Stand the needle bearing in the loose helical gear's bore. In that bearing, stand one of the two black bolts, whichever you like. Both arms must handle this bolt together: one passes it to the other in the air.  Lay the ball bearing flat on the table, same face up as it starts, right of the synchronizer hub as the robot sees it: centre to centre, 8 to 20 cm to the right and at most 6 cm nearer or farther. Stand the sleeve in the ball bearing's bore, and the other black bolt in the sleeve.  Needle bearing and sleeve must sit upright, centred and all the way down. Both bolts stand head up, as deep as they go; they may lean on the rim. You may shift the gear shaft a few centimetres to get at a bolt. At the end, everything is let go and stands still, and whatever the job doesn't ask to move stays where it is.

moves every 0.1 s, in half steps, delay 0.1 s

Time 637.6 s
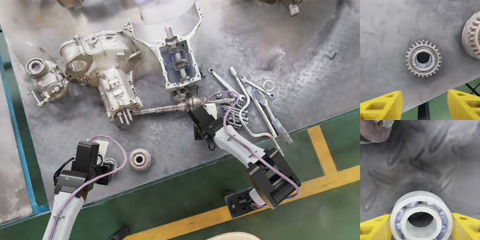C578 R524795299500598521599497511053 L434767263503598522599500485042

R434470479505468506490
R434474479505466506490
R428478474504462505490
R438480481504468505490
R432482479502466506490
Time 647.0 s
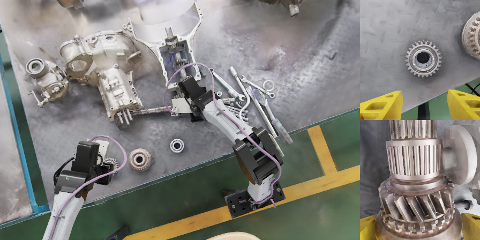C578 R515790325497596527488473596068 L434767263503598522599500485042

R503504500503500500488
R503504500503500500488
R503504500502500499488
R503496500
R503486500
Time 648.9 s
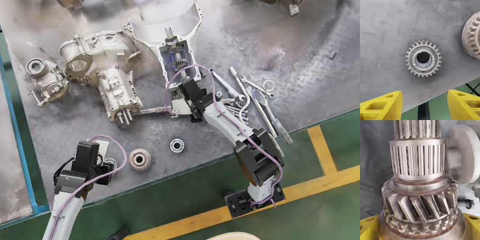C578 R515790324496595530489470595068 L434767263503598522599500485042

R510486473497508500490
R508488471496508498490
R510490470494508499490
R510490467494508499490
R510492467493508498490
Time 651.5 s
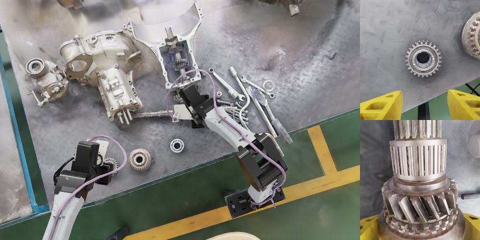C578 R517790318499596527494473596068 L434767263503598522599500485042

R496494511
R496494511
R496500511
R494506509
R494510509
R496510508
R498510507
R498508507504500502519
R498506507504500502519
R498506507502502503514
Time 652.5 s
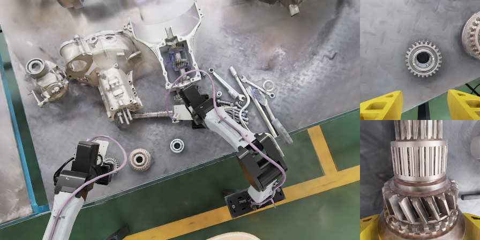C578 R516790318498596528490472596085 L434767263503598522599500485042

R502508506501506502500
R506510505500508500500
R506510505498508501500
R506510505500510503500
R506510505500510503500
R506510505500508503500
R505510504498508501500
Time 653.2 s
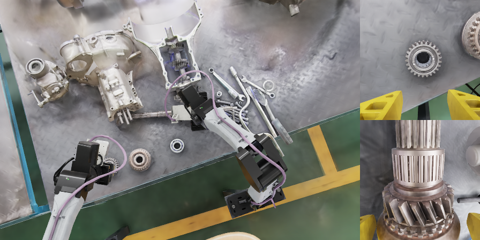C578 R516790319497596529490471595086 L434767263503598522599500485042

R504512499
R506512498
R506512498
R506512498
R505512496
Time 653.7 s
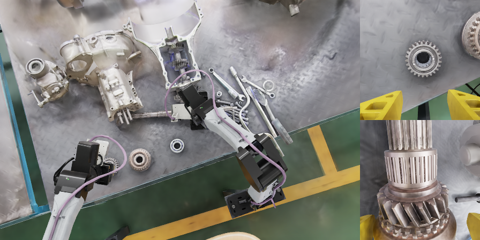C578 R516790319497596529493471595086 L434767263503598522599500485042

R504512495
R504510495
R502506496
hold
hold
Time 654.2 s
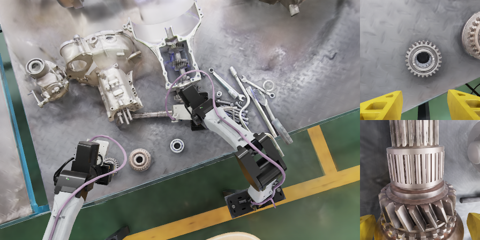C578 R516791319498596528493472596086 L434767263503598522599500485042

hold
R500480493
R500462487
R501448484500510503500
R499434486502524506500
R496420491505536514500
R492416496508544517500
R498420497508550517500
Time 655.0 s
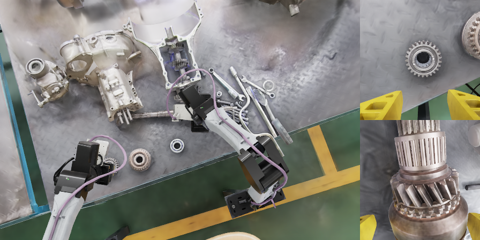C578 R518787316500597525504475597086 L434767263503598522599500485042

R500426497505552516500
R508432504505554516500
R514436509505554516500
R522444519505554516460
R525450526505556516460
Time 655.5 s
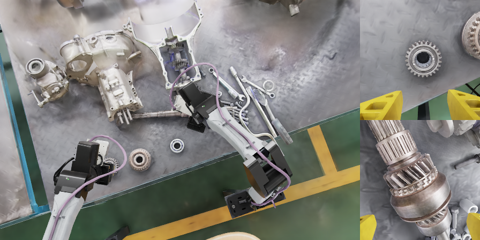C578 R519780316501597525535476591077 L434767263503598522599500485042

R527456532506556518464
R522464533506554518486
R521474532506554518492
R517478532505554516500
R516484535503554518500
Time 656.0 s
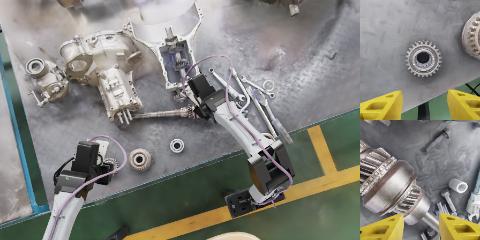C578 R525778321503597525565479573033 L434767263503598522599500485042

R515488536503552518500
R516494535502552516500
R516494535503552518500
R513492538503554518500
R514492539504554519500
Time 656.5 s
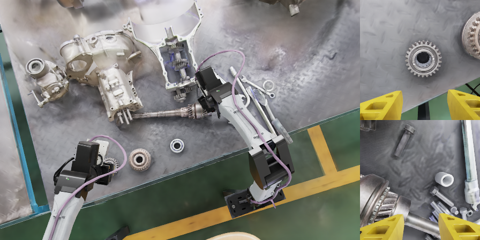C578 R530779326504597524586485548032 L434767263503598522599500485042

R514492542504554519500
R513494540503552518500
R505490534505538514500
R503490530505534514500
R502490526507532512500
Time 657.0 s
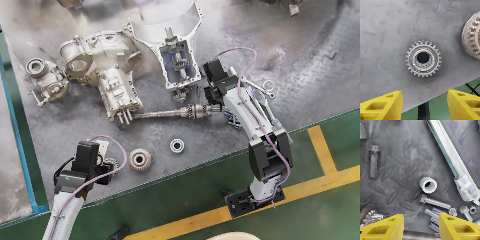C578 R535781331504598522598491520032 L434767263503598522599500485042

R503492530507532512500
R502490529507524510500
R498492527507524510500
R494494525507524510500
R492498523507526510500
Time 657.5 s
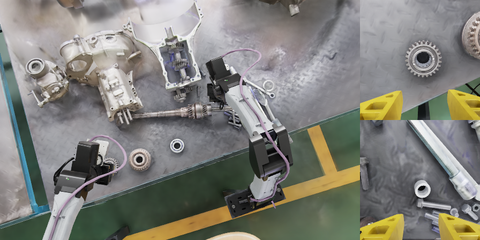C578 R537783332504598521600495504032 L434767263503598522599500485042

R495500524507526510500
R496496521507520510500
R494492519508512507500
R495490516506506505500
R495490514505504504500
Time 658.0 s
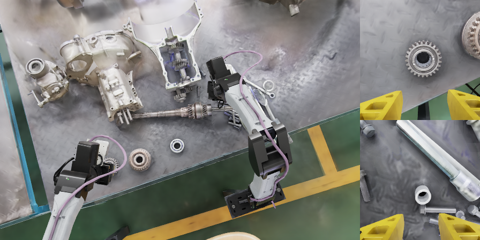C578 R537784334503598521600498492032 L434767263503598522599500485042

R496490511
R496490511
R496490511
R496490511
R497492510
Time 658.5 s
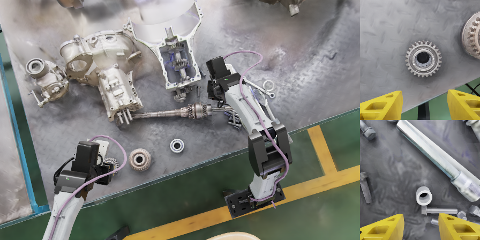C578 R536784334503598522600499490032 L434767263503598522599500485042

R498494507
hold
hold
hold
R506516501
R508530501
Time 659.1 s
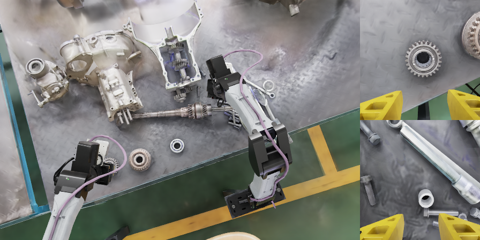C578 R536783336502597523600500490032 L434767263503598522599500485042

R509534498
R508544491
R508546487495498496500
R506542488496496498500
R507538490
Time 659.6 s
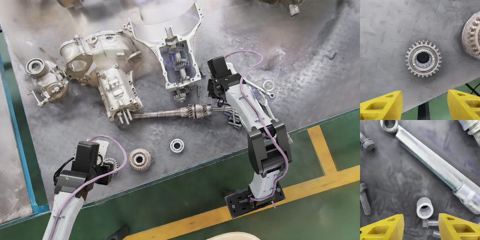C578 R537787337502597525599501489032 L434767263503598522599500485042

R507534490
R506534488
R505536486495496496500
R504534485493498498500
R504528485495498496500
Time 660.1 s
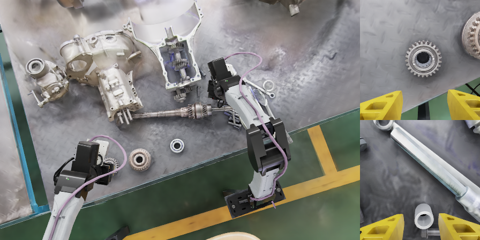C578 R537791337502597525599501489032 L434767263503598522599500485042

R504522485496498498500
R505518484
R505516484496498498500
R505516484495498496500
R505514484495498496500
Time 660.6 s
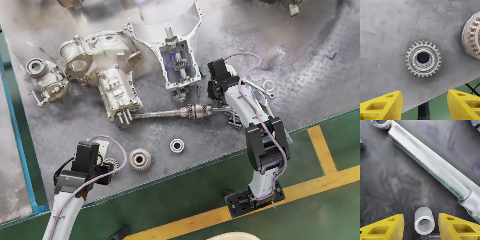C578 R537792337502597525599501489032 L434767263503598522599500485042

R504512485496498498500
R504508489
R501504494
hold
R498496501
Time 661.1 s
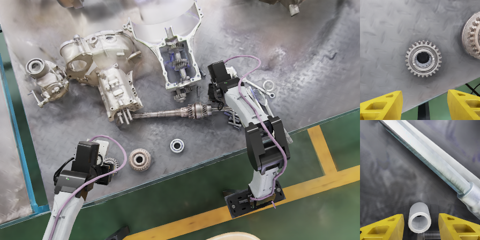C578 R538794335502597523599500490032 L434767263503598522599500485042

hold
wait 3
R501498502500500500477
R501498502500500500477
R500498500500500500487
R498498501500500500491
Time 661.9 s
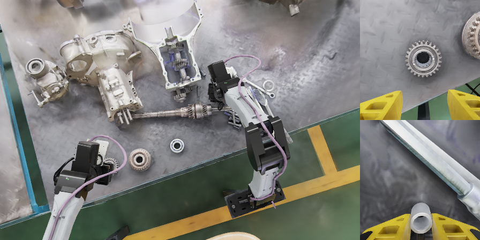C578 R538794335502597523599500490019 L434767263503598522599500485042

R498498501500500500491
R500498500500500500491
R501488502
R501478502
R500462500
R498446501
R498414507503486500490
R496384508504474502490
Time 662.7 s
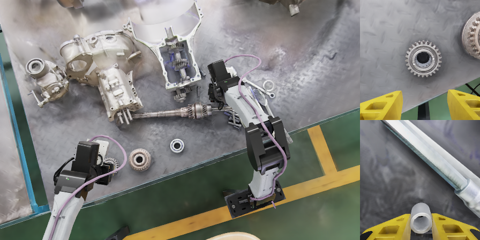C578 R538793335503598521600499491019 L434767263503598522599500485042

R486362491505460504490
R477354472505452504490
R463396443501452502490
R449440425498456501490
R438478414496458501490
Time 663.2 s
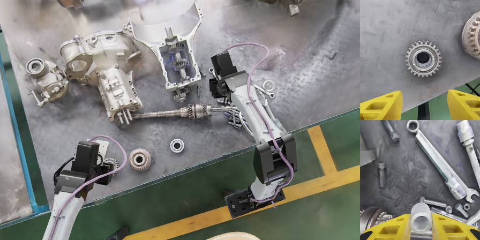C578 R535771333497596526599500512019 L434767263503598522599500485042

R439504411494460499490
R443508417496462501490
R444504425501464502490
R458496454504476505490
R455494456506476505490
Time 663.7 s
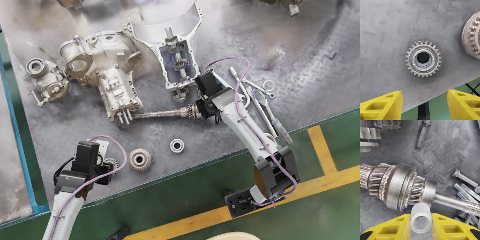C578 R523773315492598520592499539019 L434767263503598522599500485042

R449496455508474507490
R443502440505470506490
R454496455505476506490
R453496458505476506490
R450498453506476508490
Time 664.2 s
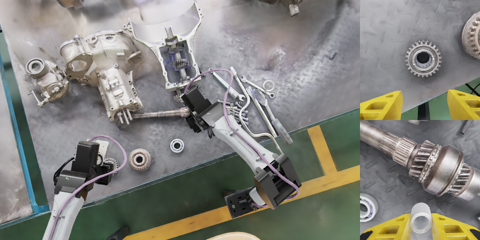C578 R515774306489598519585500553019 L434767263503598522599500485042

R442502439505470506490
R452498453505476506490
R453498458505476506490
R452502456505476506490
R451504447505474506490
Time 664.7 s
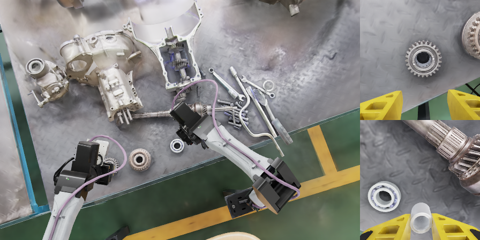C578 R506777296485597517575500566019 L434767263503598522599500485042

R454502452505476506490
R468510471505480506490
R478516487505484506490
R482522489503484508490
R480522490503484508490
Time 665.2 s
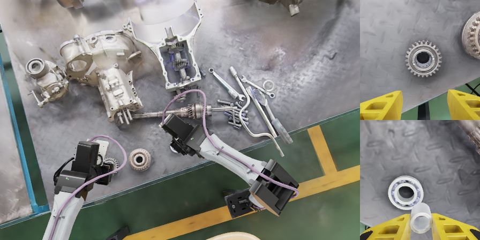C578 R501781289482597516565499576019 L434767263503598522599500485042

R480520490502486506490
R480516493502488506490
R481518492501488504490
R484522489500488503490
R486526488500488503490
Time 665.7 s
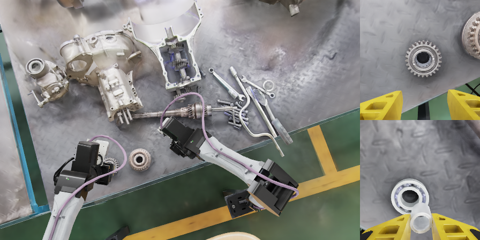C578 R499783288480596517560499580019 L434767263503598522599500485042

R487524490498490501490
R488518491498494501490
R488512494
R491508494
R494508495
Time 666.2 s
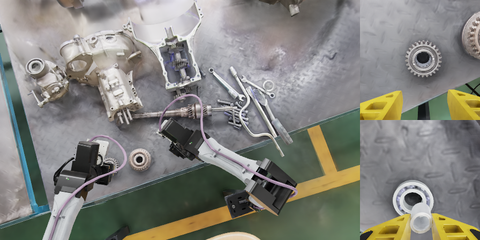C578 R498785287479596516557499582019 L434767263503598522599500485042

R494508495
R495508494
R496506495
R499504496
hold
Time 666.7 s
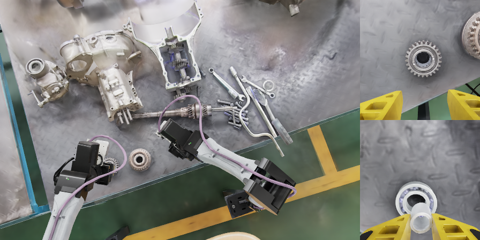C578 R498786286478596515557500582019 L434767263503598522599500485042

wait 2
R499504496
R498510494
R498514491
R498512494
R499512498
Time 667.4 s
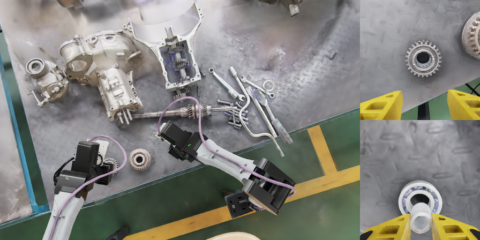C578 R497788285478597515555500583019 L434767263503598522599500485042

R498512501
R498508504
R500504503
R498500504
hold
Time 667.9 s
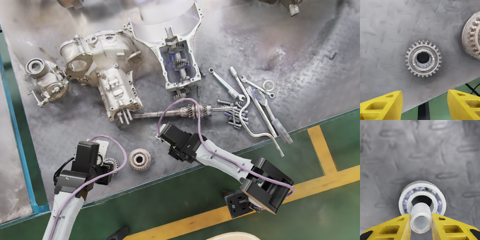C578 R497790285478597514555500583019 L434767263503598522599500485042

hold
hold
R501502504
R501504504
R501506504
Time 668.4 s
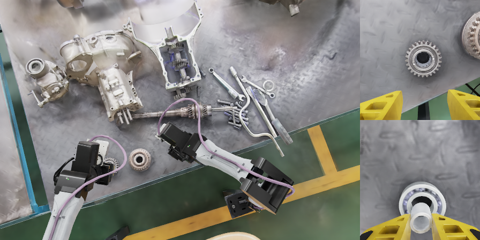C578 R497790285478596515556500583019 L434767263503598522599500485042

R502508503
R502510503
R502510503
R501512504
R501514504
